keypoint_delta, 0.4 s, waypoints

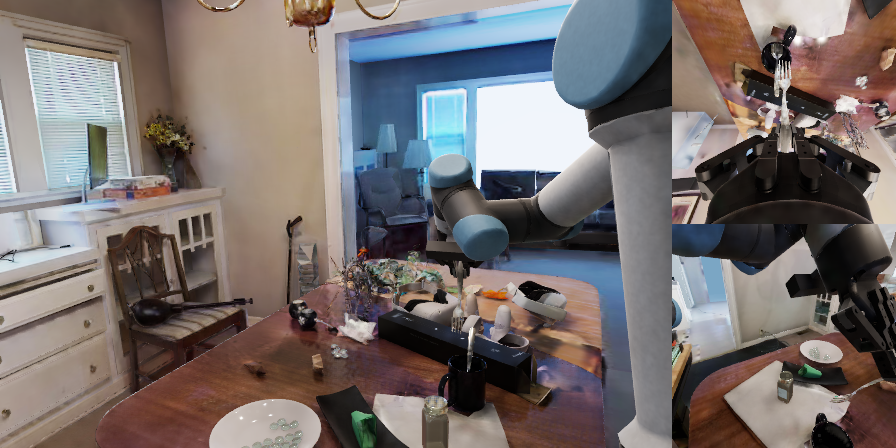R 264 290 946, 23 80 55, -92 0 39, 14. Camera 595, -1 18 98, 100 3 0

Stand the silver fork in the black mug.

R512597476496478528522478517
